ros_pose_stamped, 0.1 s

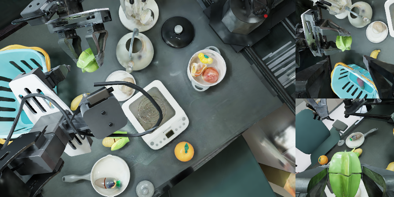R 73 24 227, -82 36 -44, 56 70 -45, 43. L 19 66 312, 50 -47 -73, -78 12 -61, 60. Camera -125 3 703, 11 -8 -99, -58 -82 0
right_pose: {position: {x: 0.0726, y: 0.0240, z: 0.2270}, orientation: {x: -0.387, y: -0.757, z: 0.029, w: 0.526}}
right_gripper: {position: 0.0426}
left_pose: {position: {x: 0.0188, y: 0.0663, z: 0.3124}, orientation: {x: -0.556, y: 0.745, z: -0.363, w: 0.066}}
left_gripper: {position: 0.0603}

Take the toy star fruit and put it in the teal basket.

right_pose: {position: {x: 0.0726, y: 0.0241, z: 0.2270}, orientation: {x: -0.387, y: -0.757, z: 0.029, w: 0.526}}
right_gripper: {position: 0.0000}
left_pose: {position: {x: 0.0314, y: 0.0607, z: 0.2981}, orientation: {x: -0.542, y: 0.759, z: -0.354, w: 0.066}}
left_gripper: {position: 0.0604}
